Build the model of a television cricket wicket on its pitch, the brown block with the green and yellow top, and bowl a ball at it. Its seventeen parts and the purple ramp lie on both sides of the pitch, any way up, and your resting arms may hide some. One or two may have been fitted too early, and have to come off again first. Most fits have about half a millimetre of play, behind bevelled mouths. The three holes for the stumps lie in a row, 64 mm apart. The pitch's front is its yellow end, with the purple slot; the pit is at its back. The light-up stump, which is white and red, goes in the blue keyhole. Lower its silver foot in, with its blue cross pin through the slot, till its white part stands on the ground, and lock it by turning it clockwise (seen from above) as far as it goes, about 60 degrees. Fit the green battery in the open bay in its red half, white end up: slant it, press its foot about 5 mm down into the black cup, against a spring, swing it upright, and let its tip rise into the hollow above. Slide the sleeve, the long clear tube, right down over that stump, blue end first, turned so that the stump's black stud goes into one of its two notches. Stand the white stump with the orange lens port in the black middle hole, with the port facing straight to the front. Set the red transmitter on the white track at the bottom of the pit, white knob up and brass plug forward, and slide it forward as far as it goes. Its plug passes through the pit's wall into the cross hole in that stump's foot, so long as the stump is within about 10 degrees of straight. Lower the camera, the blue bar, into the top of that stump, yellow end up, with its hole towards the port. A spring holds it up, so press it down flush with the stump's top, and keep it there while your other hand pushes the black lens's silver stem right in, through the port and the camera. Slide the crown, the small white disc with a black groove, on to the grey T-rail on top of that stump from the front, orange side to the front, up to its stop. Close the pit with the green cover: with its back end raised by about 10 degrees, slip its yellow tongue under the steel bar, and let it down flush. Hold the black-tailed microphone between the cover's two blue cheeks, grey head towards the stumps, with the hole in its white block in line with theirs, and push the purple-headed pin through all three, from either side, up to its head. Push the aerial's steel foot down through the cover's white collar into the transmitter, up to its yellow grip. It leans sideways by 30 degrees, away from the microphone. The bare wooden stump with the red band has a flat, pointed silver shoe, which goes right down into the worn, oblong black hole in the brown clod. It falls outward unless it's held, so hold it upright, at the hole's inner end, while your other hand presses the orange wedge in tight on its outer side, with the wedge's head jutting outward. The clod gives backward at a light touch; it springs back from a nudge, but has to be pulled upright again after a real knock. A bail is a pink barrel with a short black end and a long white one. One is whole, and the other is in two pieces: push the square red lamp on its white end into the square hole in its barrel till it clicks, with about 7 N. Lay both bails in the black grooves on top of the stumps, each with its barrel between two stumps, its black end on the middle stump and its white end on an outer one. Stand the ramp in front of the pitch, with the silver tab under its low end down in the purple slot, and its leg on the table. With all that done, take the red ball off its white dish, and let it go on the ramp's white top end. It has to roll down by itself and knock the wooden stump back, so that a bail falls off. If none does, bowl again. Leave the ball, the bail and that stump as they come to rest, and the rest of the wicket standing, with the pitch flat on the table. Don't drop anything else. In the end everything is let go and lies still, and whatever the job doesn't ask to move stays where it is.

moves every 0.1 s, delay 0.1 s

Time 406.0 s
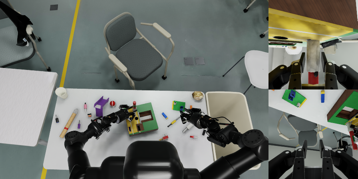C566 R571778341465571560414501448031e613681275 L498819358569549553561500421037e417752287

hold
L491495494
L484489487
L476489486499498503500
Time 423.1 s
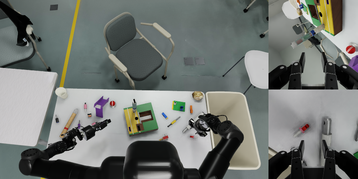C566 R600827320500600500435500576043e604708290 L456791328575534557553417481038e382722261

L494502496498498496500
L494502496498498497500
L497502498
Le500503495
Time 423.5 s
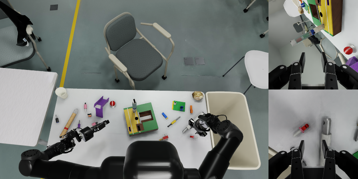C566 R599827320500600500434500575043e604708291 L454791327575532558549415484038e382723260

Le500503495
L499503497
L500502499
hold
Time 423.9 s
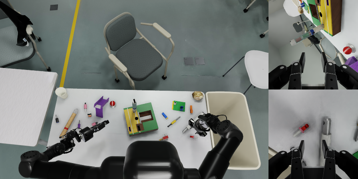C566 R599827320500600500434500575043e603709291 L453791327574532558550415484038e382723258

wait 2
R494506507
R488512515
R485516516
R486516513
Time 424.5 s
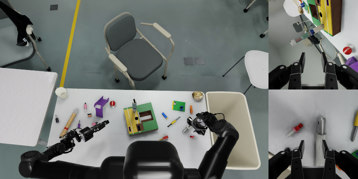C566 R596830325500600500434499575043e600713293 L453791327574532558549415484038e382723258

R491512507
R496512502
R499513500
R498512498
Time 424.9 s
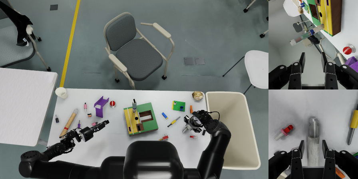C566 R594835327500600500434500575043e595718294 L453791327574532558549415484038e382723258

R498510499
R499507499e492505502
R499507499e492505502
R500507500
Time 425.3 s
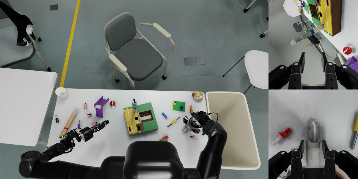C566 R594838327499600500434500575043e593722295 L453791327574532558549415484038e382723258

R500508500
R500508498
R500504499500500500460
R500502499500500500460
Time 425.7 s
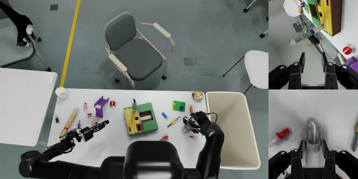C566 R594840327500600500434500575037e592724295 L453791327574532558549415484038e382723258

R500501499500500500471
R500500499500500500473
R500500499500500500473
R500501499500500500473
hold
